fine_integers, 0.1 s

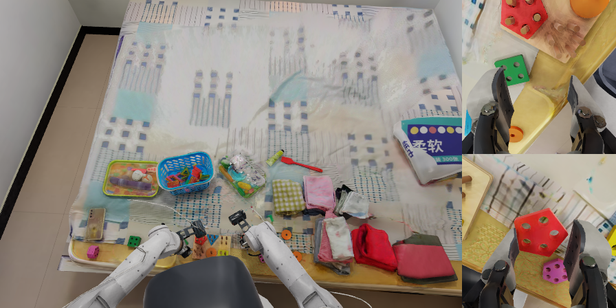R 373 -138 58, 23 12 -97, 47 -88 0, 48. L 344 123 87, 13 -26 -96, -91 -41 -1, 58. Camera 55 -38 1428, 47 -3 -88, -6 -100 0
37299,-13779,5827,-29602,-7453,-3915,4834,34449,12268,8713,24863,-16137,3824,5821

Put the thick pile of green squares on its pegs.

38101,-7585,8488,-28432,-10128,-4000,4104,35603,19530,8409,27133,-12774,4002,5912
